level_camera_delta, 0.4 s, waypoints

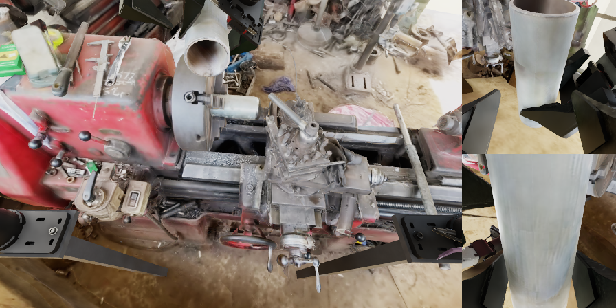R -44 216 348, -61 73 32, 78 62 5, 66. L -87 179 403, 76 62 17, 62 -78 8, 84. Camera 412, 0 85 52, 100 0 0

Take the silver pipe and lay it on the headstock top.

R492482492500493514459 L535526509507495499502
